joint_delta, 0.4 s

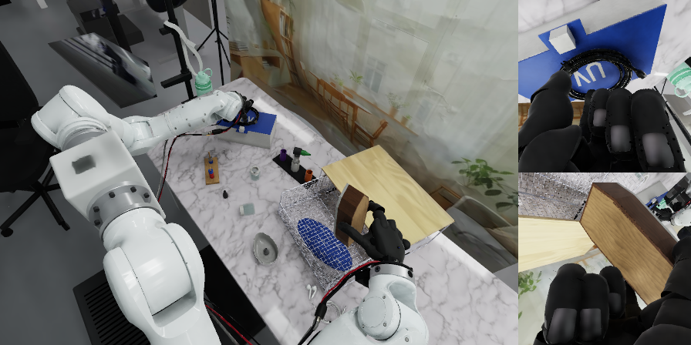R joints -103 -38 115 -99 7 -26 41, 424 -326 347, 0 96 -27, -100 1 0, 52, tips -11 -102 198, 13 -163 197, 11 -119 114, 15 -111 103, 21 -115 96. L joints 66 -63 -67 -87 86 38 -58, 553 334 146, 14 -10 -98, 59 81 1, 32, tips -30 135 201, -23 167 201, -11 118 119, -7 114 105, 2 117 92. Camera 42 -428 964, 37 47 -80, 79 -61 0

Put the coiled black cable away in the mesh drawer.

R500500500500500500500455t500500500i500500500r500500500 L483483511516527531473504i500500500l500500500
